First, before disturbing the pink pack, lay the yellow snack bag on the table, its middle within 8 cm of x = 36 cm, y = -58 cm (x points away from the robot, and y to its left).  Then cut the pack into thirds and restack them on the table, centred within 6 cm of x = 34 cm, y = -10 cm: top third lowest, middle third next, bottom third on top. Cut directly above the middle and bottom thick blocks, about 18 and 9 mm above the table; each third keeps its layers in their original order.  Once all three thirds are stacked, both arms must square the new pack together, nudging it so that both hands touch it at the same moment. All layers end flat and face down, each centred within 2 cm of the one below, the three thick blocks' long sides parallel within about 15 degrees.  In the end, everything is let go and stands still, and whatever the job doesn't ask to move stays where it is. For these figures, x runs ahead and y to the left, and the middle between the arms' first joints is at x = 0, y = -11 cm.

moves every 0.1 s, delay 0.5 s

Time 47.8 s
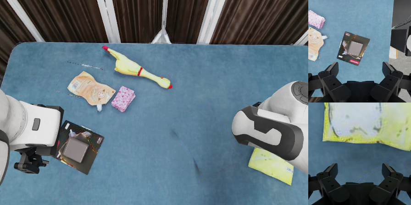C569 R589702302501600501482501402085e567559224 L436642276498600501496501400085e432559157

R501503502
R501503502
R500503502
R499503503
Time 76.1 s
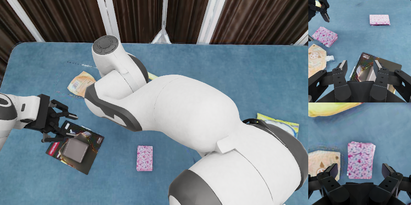C569 R470707336500600500589500454085e532588252 L434688300560580500500500400052e430555220

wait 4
R501507498500499500485
R501513498500498500485
R501515498500498500485
R501518498
R501518499
R500516501
R500515502
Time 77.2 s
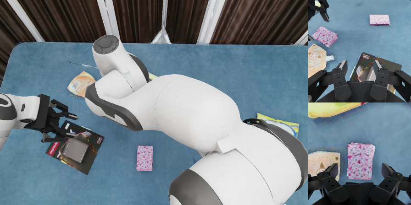C569 R470707337500600500589500455070e532588252 L434688300560580500500500400052e430555220

R499515503
R499512503
R499512504
R499512504
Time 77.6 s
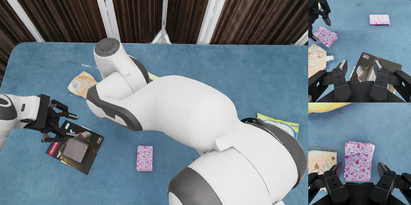C569 R471711335501600498589499455069e532589253 L434688300560580500500500400052e430555220

R499510504
R498508504
R498506504
R498505504
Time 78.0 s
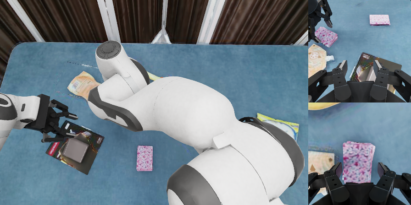C569 R471713335500600498589499455069e532591254 L434688300560580500500500400052e430555220

R498505505
R498505504
R499505504
R500504503
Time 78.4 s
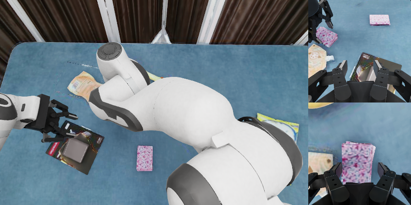C569 R471715335500600498589499455069e532591254 L434688300560580500500500400052e430555220

R500503502
hold
hold
hold
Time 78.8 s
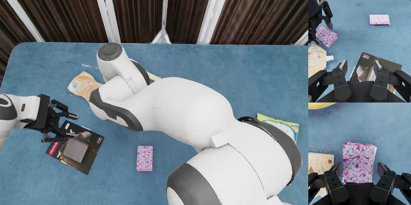C569 R470715336499600499589500455069e532592254 L434688300560580500500500400052e430555220

R500498501
R500498501
hold
hold
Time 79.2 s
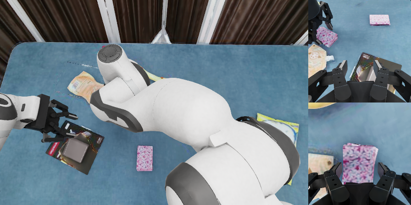C569 R470716336500600500590500456069e531592255 L434688300560580500500500400052e430555220

hold
hold
hold
R501500499500501500460
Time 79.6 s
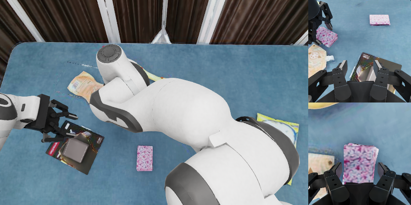C569 R470716336500600500590500456069e531592255 L434688300560580500500500400052e430555220

R501500499500501500460
R501500499500500500460
R501500499500500500460
R501500499500500500460
R501500499500500500460
hold
